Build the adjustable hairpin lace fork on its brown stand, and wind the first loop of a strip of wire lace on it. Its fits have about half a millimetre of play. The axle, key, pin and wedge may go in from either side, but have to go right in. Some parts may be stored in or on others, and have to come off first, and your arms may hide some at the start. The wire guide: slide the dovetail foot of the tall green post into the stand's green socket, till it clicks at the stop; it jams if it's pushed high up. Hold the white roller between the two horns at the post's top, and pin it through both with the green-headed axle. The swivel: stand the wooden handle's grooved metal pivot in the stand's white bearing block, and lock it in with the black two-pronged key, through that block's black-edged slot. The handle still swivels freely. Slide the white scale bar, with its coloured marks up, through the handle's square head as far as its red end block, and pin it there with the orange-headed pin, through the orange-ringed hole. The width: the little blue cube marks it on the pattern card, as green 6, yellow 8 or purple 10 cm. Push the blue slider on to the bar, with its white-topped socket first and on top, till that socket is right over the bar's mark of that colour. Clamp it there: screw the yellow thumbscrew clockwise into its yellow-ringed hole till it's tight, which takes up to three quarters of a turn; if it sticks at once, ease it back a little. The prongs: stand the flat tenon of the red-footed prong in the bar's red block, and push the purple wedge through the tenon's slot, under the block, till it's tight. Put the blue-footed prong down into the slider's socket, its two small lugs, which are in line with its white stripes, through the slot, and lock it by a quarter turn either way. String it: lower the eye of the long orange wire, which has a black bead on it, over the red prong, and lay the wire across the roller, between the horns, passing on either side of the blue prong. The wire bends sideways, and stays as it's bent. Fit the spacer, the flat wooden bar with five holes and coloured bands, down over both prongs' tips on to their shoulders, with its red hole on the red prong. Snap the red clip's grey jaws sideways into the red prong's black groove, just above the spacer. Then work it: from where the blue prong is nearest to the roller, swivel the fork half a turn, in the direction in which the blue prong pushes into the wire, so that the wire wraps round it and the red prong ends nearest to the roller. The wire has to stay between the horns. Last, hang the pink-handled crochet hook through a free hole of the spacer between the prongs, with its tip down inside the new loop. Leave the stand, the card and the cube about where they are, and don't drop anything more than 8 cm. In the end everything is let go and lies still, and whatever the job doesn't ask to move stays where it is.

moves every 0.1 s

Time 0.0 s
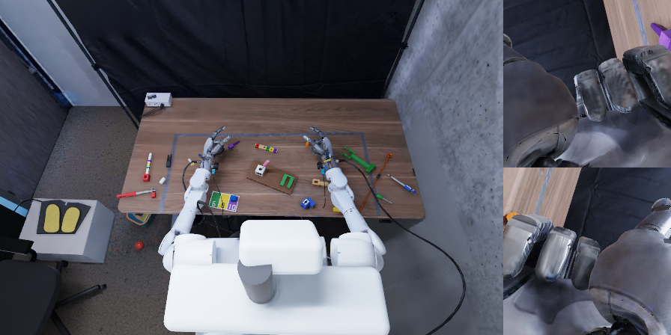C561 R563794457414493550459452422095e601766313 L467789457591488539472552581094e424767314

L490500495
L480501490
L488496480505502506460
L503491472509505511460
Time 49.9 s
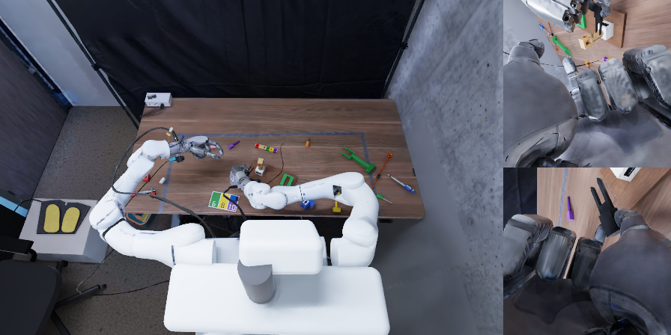C561 R487807409538569561580509440017e587738359 L461766413575542449522556580030e386714321

R512522475500492500490 L501540480500497494500
R512524479500492500490 L500538483501497494500e504525490
R513525482500492499490 L501537485501498494500e506528492
R508516488500495499490 L503527488499499495500
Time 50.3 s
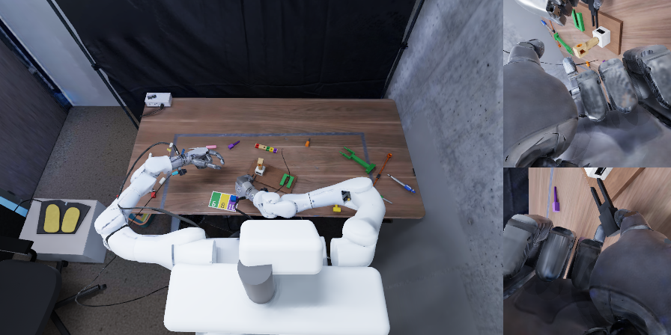C561 R492816400531568566586509450017e595740354 L461780407581537453524552582030e387722317

R506510497 L503525490499499496500
R504506504500499500490 L502519495501499497500
R506506506 L502520495500499497500
R505506505500499500490 L502517495500499497500
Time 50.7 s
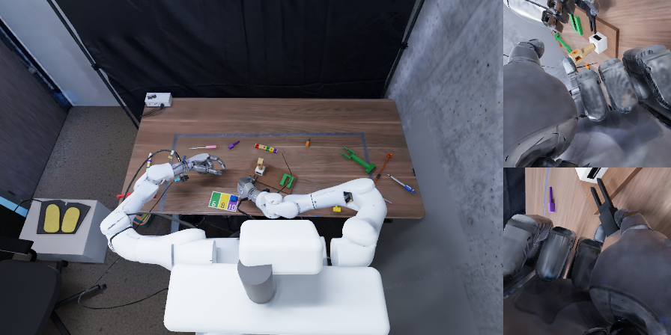C561 R494819401530568567587509452017e597740354 L461786405583534455525550583030e389727317

R504504504 L502513496
R505504504 L502512496500499498500
R503503503 L502510497
R503503503 L501511496500499498500
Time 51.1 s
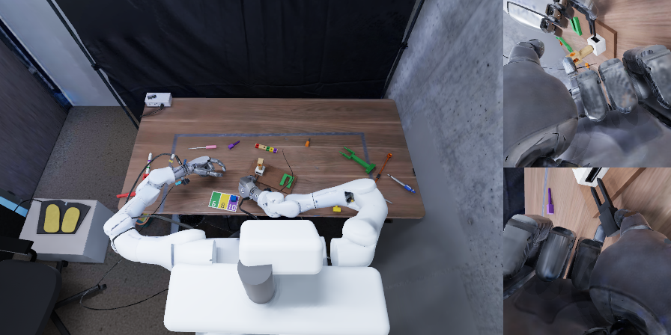C561 R495820402529568567587510452017e598740353 L462790404584532456525548584030e390730317

R503503503 L501510496e505513497
R503503503499499500490 L501510497
R502502501 L502507498
R501500502 L501504498
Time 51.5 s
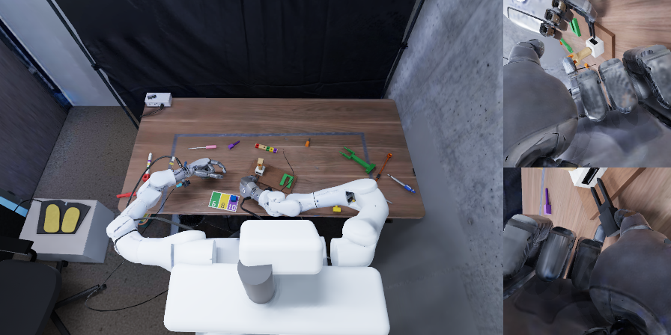C561 R496822403529569566588509453017e598739353 L462792403585531457525548584030e391733316

hold
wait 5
R501499503
R502498506
R503498507501500501490
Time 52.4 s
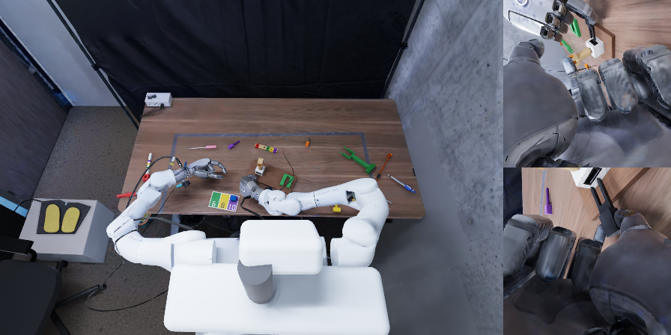C561 R496821404528569567588509454017e599739353 L462792403585531457525548584030e391733316

R503499505
R502500502
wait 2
R502501502
R502501502499501500490
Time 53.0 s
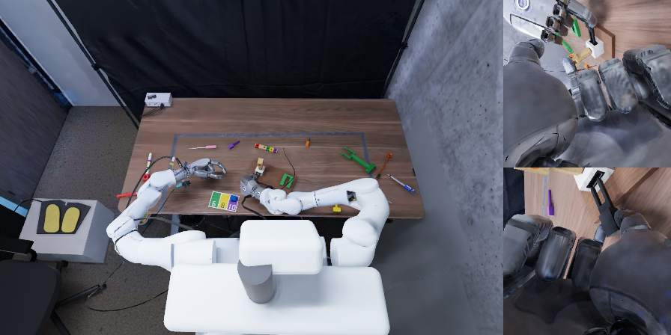C561 R496821405528569567588510453017e599739353 L462792403585531457525548584030e391733316

R503501504
R502500505
R503500506
R503499507
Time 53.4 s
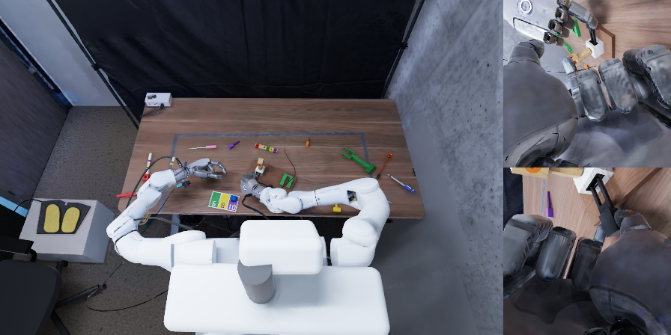C561 R497821406528570566588510453017e599738353 L462792403585531457525548584030e391733316

R504499508
R500500500
R500500500
hold
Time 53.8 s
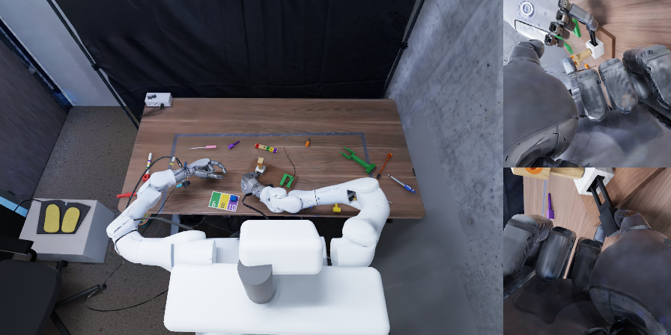C561 R497821407528569566588510453017e599738353 L462792403585531457525548584030e391733316

hold
hold
R498500499
R498500499499500501490
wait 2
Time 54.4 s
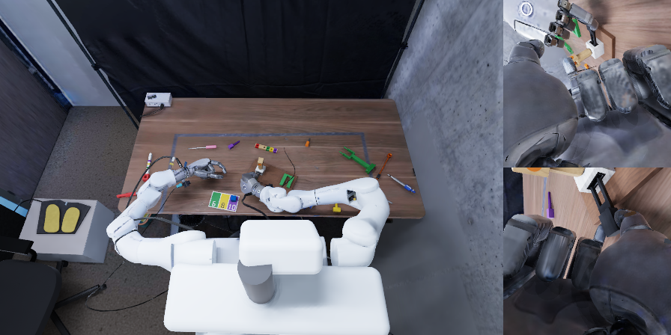C561 R496821407528570566587510453017e599738353 L462792403585531457525548584030e391733316

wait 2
R501500500
R501500501
R501500503
R502499505
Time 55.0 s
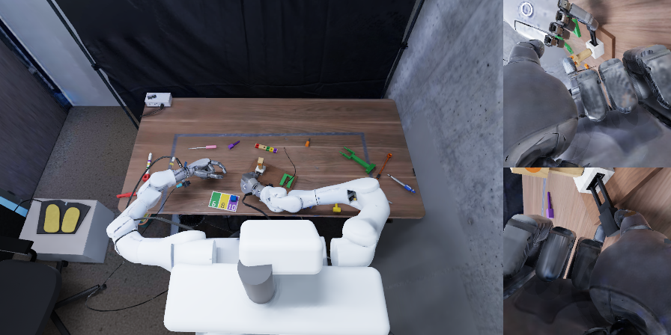C561 R496821407527570566588510453017e600738353 L462792403585531457525548584030e391733316

R503499506
R505499507
R500500500
R500500500500500500490
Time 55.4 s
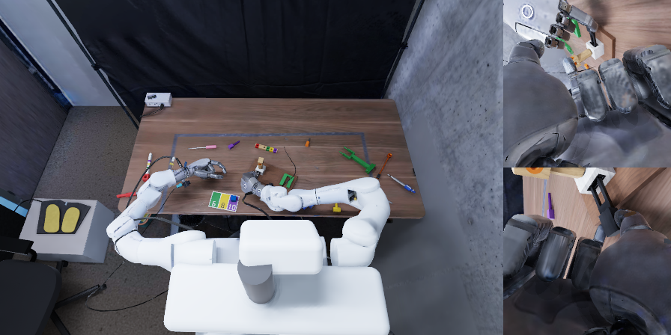C561 R497821407527570566588510453017e600738353 L462792403585531457525548584030e391733316

hold
hold
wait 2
R499500498
R498500496
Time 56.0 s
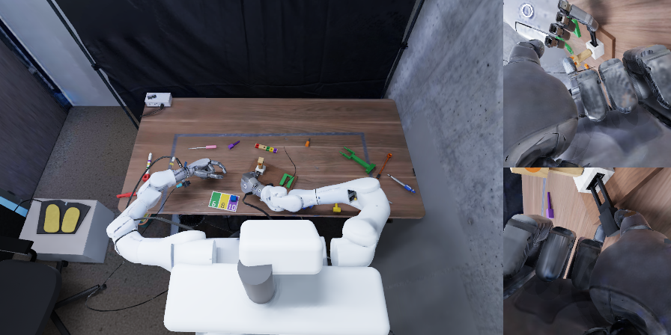C561 R497821407527571566588510453017e600738353 L462792403585531457525548584030e391733316

R498500496
R497500497
R498500498
R499500498
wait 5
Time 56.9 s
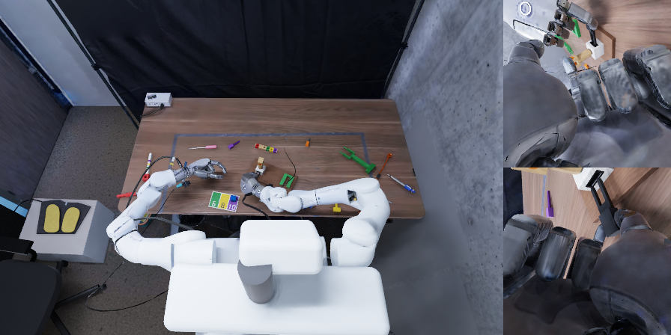C561 R496821406527570566588510453017e600738353 L462792403585531457525548584030e391733316

hold
hold
R500501500501501499490
R500501500501502498490
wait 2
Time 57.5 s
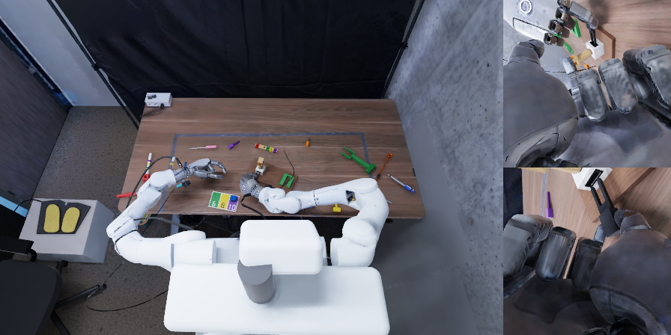C561 R496821406529570566587509452017e598739353 L462792403585531457525548584030e391733316

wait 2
R501500502
R501500503
R502500504
R502499505
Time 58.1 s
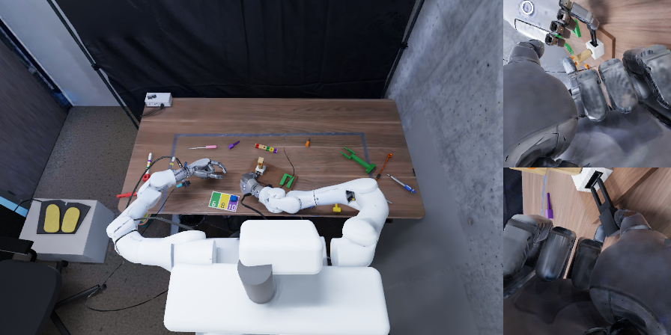C561 R496821407529570566587509452017e598739353 L462792403585531457525548584030e391733316

R503499507
R504499508
R504499508
R506498510
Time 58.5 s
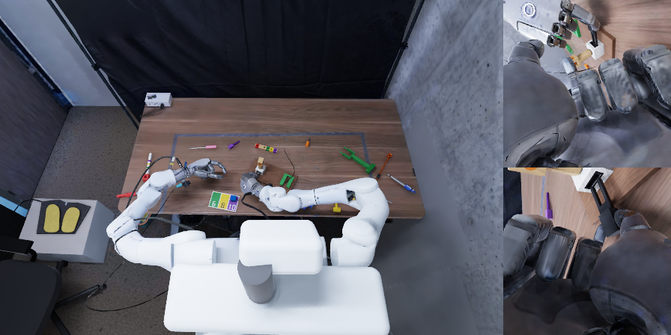C561 R497822408528570565587509452017e599738353 L462792403585531457525548584030e391733316

R506498509
R505498507
R503498505
R503498505
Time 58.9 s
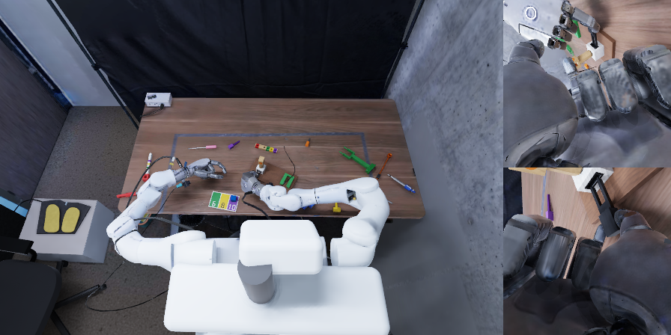C561 R497822409529570566587509452017e599738354 L462792403585531457525548584030e391733316

R503499504
R502499503
hold
hold
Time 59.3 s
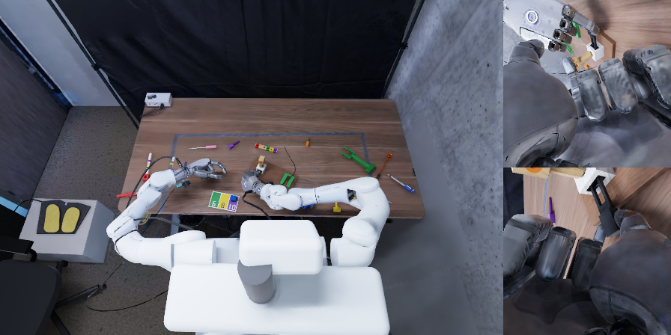C561 R498821410529569566587509451017e599738354 L462792403585531457525548584030e391733316

hold
R499501498
R499501498
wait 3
R498500500500503499490
R498500502501506498490
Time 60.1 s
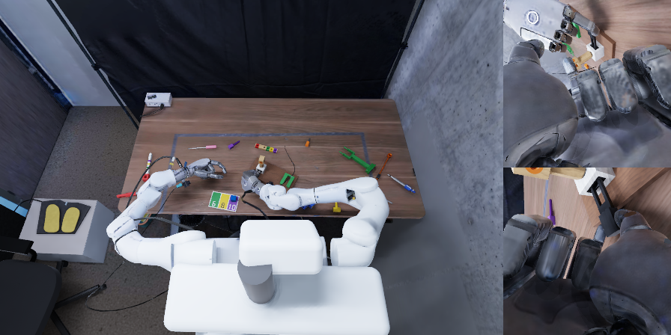C561 R498821410532569565586508449017e598738354 L462792403585531457525548584030e391733316

R499501504500503499490
R501501506
R503500507
R500500500
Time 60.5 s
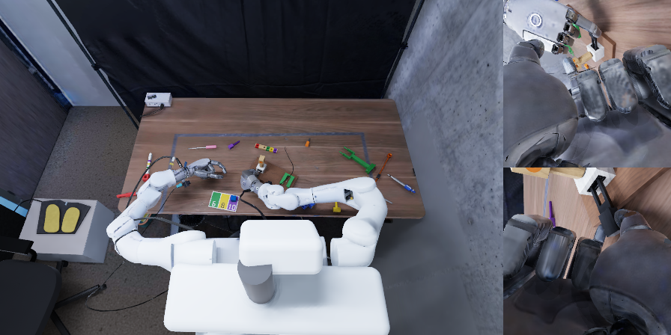C561 R498821411533569565585508448017e597739354 L462792403585531457525548584030e391733316

R500500500
hold
hold
hold
R499500499499500501490
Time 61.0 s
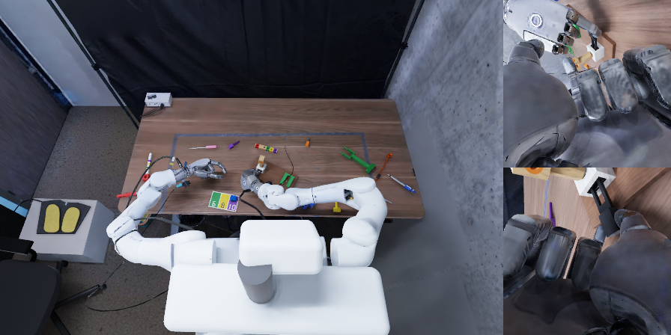C561 R498821411533569565585508448017e597739354 L462792403585531457525548584030e391733316

R498499499
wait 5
R500500500
R501500501
R502500504
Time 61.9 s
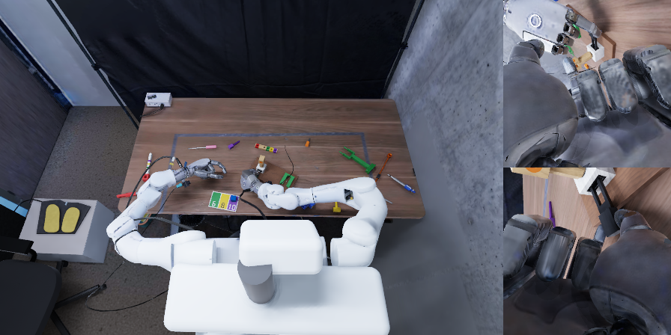C561 R497821411532570564585508448017e597739354 L462792403585531457525548584030e391733316

R504500506
R500500500
R500500500
hold
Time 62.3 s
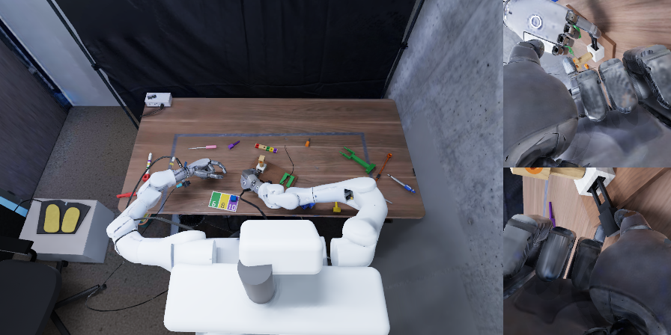C561 R498821411532570564585508448017e597739354 L462792403585531457525548584030e391733316

hold
hold
R499500500499500500490
R499500499498501500490
hold
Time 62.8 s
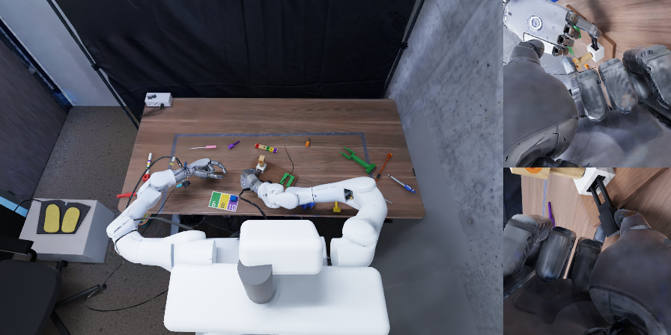C561 R497821411533571563585508447017e597739354 L462792403585531457525548584030e391733316

hold
hold
hold
R500500501
R501500502
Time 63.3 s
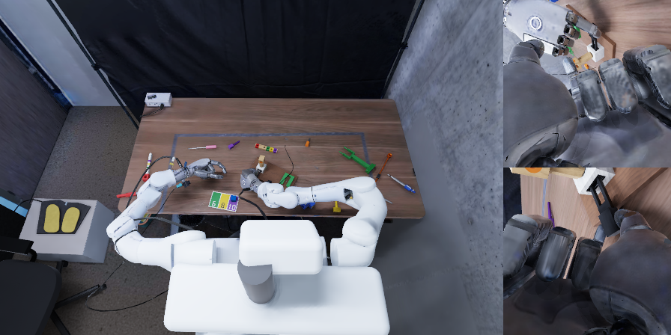C561 R497821411533571563585507447017e597739354 L462792403585531457525548584030e391733316

R502500503
R502500504
R504499504
R500500500
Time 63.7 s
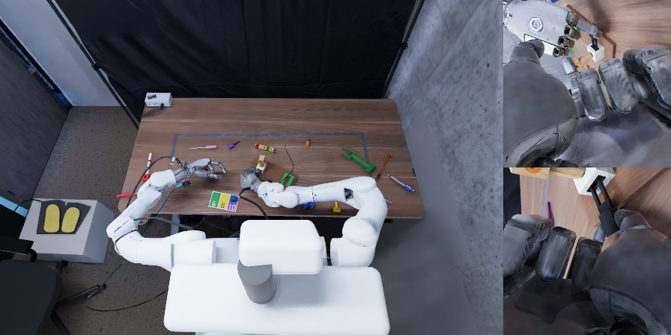C561 R497821412533571562585507447017e597738355 L462792403585531457525548584030e391733316

R500500500
hold
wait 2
R500500500
R500500499
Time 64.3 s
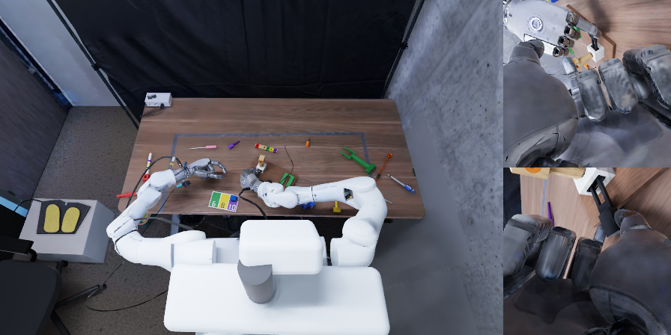C561 R497821412533571562585507447017e597739355 L462792403585531457525548584030e391733316

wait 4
R500500501
R501500502
R502500503
R502500504
R503500505
